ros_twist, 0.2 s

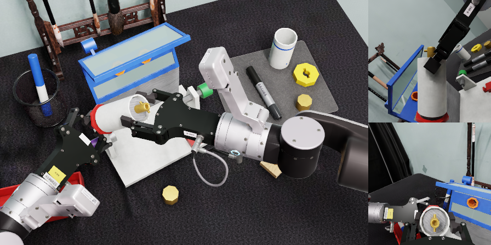R 489 23 211, 60 79 -13, 77 -61 -18, 47. L 527 94 141, 68 -73 -7, -55 -43 -72, 22. Camera 119 59 840, 46 -14 -88, -29 -96 0

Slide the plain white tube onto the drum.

right_twist: {linear: {x: 0.007, y: 0.008, z: -0.011}, angular: {x: 0.00, y: 0.00, z: 0.00}}
right_gripper: {position: 0.002}
left_twist: {linear: {x: 0.000, y: 0.000, z: 0.000}, angular: {x: 0.00, y: 0.00, z: 0.00}}
left_gripper: {position: 0.000}
